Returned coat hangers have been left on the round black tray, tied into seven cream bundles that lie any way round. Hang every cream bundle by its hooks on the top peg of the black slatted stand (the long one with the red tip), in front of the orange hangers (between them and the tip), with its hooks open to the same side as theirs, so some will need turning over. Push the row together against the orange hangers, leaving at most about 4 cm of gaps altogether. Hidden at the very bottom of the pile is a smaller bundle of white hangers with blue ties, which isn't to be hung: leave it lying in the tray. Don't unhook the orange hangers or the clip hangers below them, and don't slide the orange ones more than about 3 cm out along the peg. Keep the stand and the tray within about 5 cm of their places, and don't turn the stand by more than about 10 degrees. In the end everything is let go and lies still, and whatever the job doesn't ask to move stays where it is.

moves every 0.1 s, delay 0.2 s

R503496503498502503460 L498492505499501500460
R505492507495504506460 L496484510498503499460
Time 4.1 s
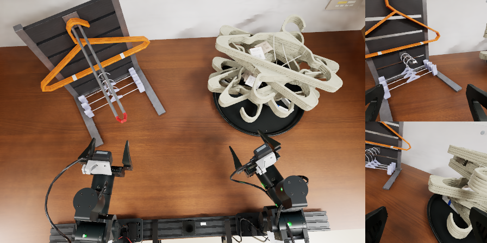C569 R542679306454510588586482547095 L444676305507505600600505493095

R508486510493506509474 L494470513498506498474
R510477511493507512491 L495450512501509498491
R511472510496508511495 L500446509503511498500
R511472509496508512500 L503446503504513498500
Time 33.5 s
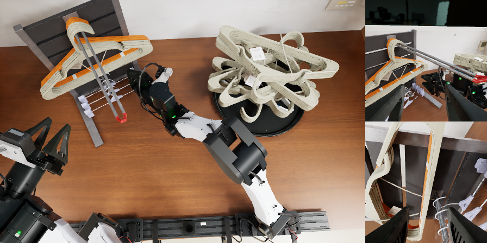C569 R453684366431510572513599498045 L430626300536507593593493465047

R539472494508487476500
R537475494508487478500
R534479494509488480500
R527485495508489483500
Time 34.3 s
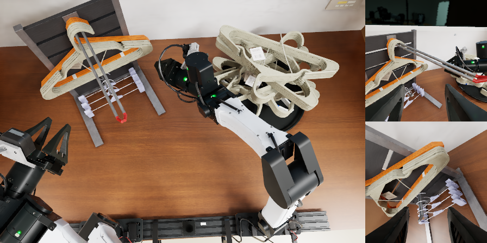C569 R481668362430538561556582513045 L430626300536507593593493465047

R532474501510489487500
R533476500510490487500
R535478501510489487500
R536480500509489486500
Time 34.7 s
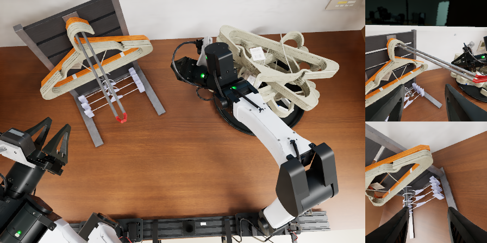C569 R495665361433548557568571520045 L430626300536507593593493465047

R537481501510489486500
R522483503509491491500
R522484502509491491500
R529488500507491489500
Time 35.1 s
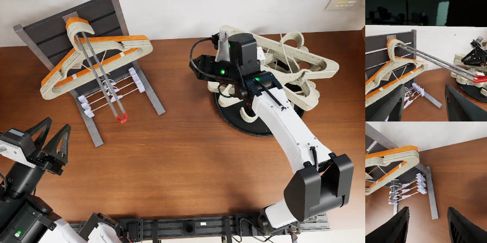C569 R508662360437555555576559529045 L430626300536507593593493465047

R537487500507490488500
R528485503508492491500
R526484503509491491500
R530487500508490490500
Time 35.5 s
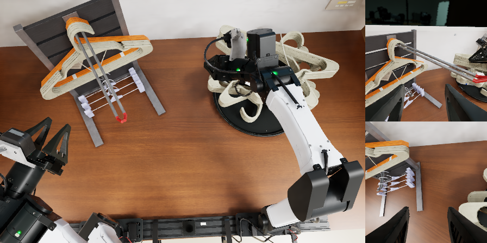C569 R520661359440560552580549535045 L430626300536507593593493465047

R536488500508490488500
R528488502508492491500
R528488502508491491500
R532489500507490490500
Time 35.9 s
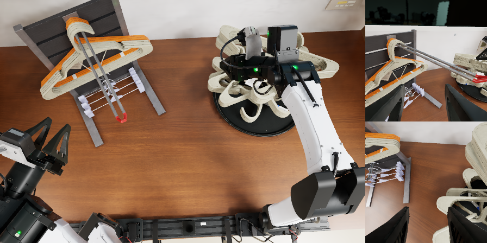C569 R530659358443565551582539542045 L430626300536507593593493465047

R538489500508490488500
R528492503507491491500
R527495503506491490500
R528497502505491491500
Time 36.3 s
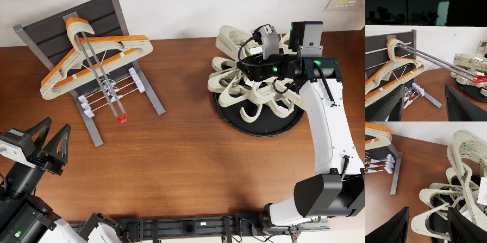C569 R543656357448568552583526549045 L430626300536507593593493465047

R530499504505492491500
R526503505503492492500
R515505506501493495500
R512506507500494497500
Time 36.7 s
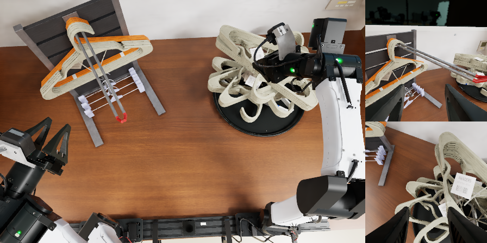C569 R553653355453570553582513556045 L430626300536507593593493465047

R511506507500495498500
R512506507500496498500
R511506506499497499500
R509507506499497499500
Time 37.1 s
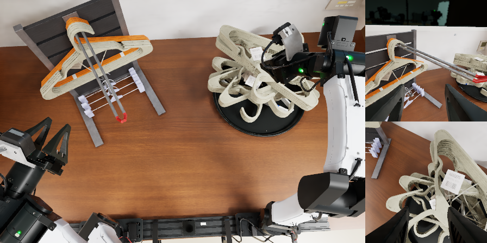C569 R558652355455572553580506560045 L430626300536507593593493465047

R509507506498497500500
R509507506498497500500
R509506507498498500500
R506507507
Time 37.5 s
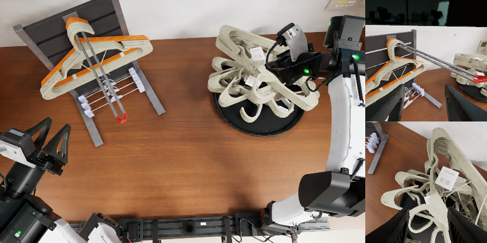C569 R561652354456573553579502562045 L430626300536507593593493465047

R503507507
R502508507497499502500
R502508507497499502500
R501508507497500503500
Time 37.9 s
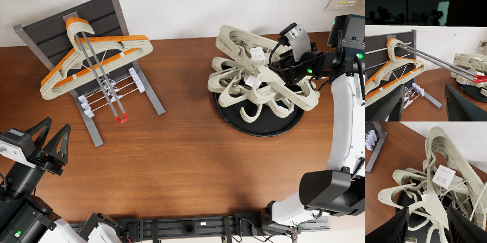C569 R563652354457573553578500563045 L430626300536507593593493465047

R501507505498500503500
R500503503
hold
hold
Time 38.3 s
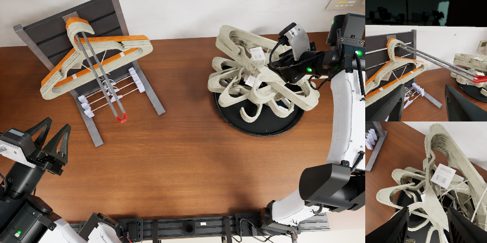C569 R563654356456573551578502563045 L430626300536507593593493465047

hold
hold
hold
R494509508
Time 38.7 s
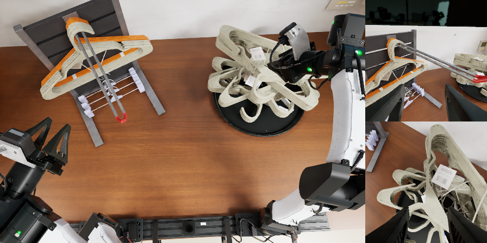C569 R563654356455573551577504563045 L430626300536507593593493465047

R489519515
R484531518497500500500
R477544517494499500500
R481540513494500500500
R484538511494501499500
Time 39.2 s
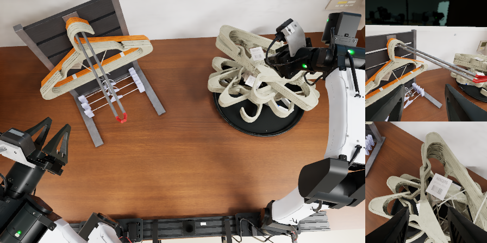C569 R560656362454570555577500564045 L430626300536507593593493465047

R486533510495502499500
R487530508495502499500
R488530506494502499500
R490527505495502499500
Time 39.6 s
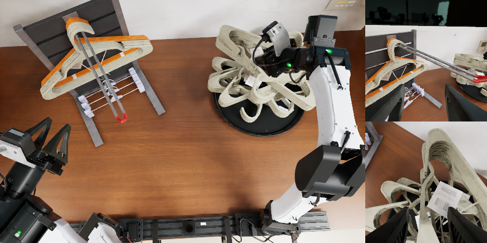C569 R555664368453570554576501565045 L430626300536507593593493465047

R490526504495501499500
R492523501495501499500
R493521500496501499500
R493519500496501498500
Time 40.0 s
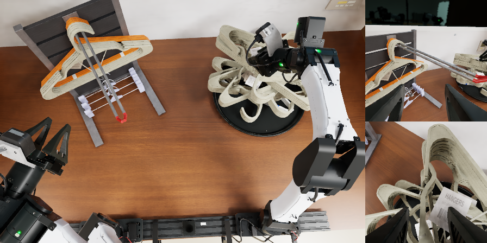C569 R553669371453571553577502564045 L430626300536507593593493465047

R493520500496501498500
R492520501496501498500
R493520501497501499500
R493520500496501499500
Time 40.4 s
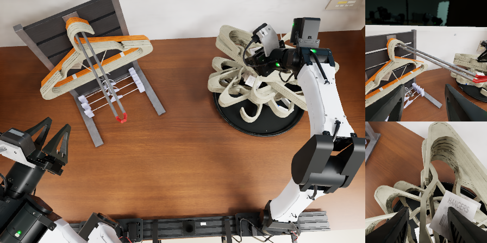C569 R552671372454571553577503564045 L430626300536507593593493465047

R495519498496501499500
R495517497496501498500
R496514496496500498489
R496514496496500498489
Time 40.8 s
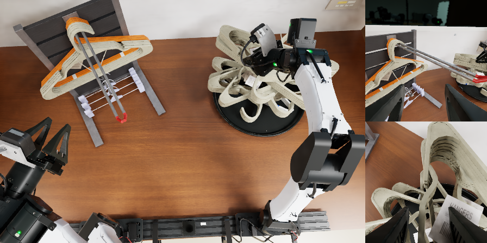C569 R551673373454571553577503564045 L430626300536507593593493465047

R496513496496500498494
R496512496497500498500
R497511496497500499500
R499509496
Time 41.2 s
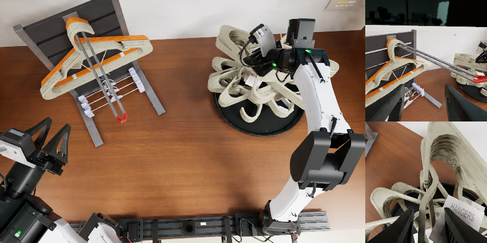C569 R551673373454571553577503564034 L430626300536507593593493465047

R500504498499501500466
R500502499499501500466
R500499500500500500490
hold
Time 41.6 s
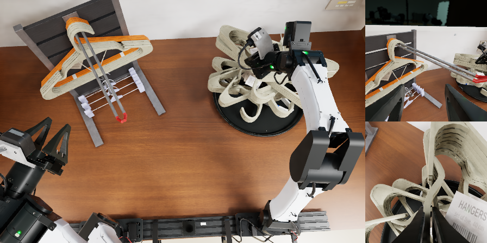C569 R550676372455573551577503564007 L430626300536507593593493465047

hold
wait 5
R499488500 L504503500502502504500
R499476500 L508507501504503507500
R499464502 L514513502507505511500
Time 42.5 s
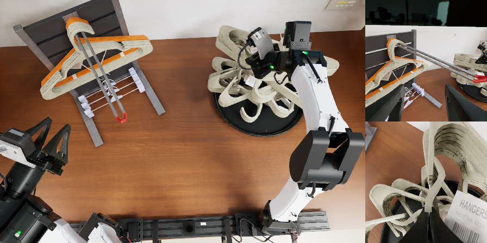C569 R550676372455574551577503564004 L430626300536507593593493465047

R499456506504500501497 L518518504508506512500
R495448504505501504497 L519522505508506512500
R490443500504502506497 L519524506509506513500
R481447492501503510497 L516523506509505512500
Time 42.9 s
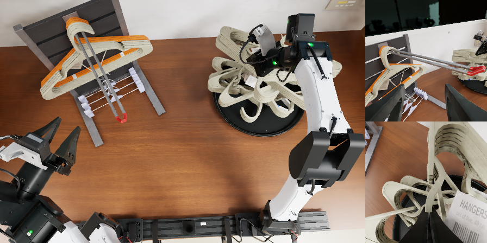C569 R550672370455577545578510562004 L435628300541504591591509459047

R474453487499503512497 L514521506510503512500
R473459484498502512497 L511518506509502510500
R472457481499503512497 L510517506509502509500
R471453479500503512497 L510518506509501509500
